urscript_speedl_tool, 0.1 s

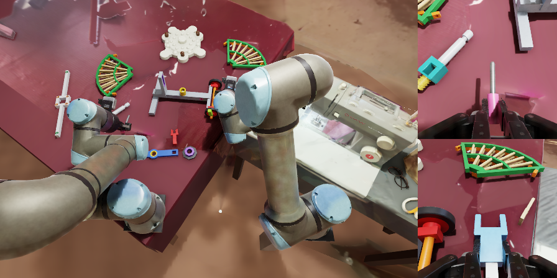R 92 949 740, 17 71 68, 97 0 -23, 29. L -364 898 533, 6 93 37, 99 0 -15, 16. Camera 975, -1 88 47, 100 1 0

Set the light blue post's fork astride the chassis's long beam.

speedl(in_tool([0.041, -0.001, -0.041, 0.00, 0.00, 0.00]), a=5) # right
rq_move(255) # right
speedl(in_tool([0.000, 0.000, 0.000, 0.00, 0.00, 0.00]), a=5) # left
rq_move(254) # left
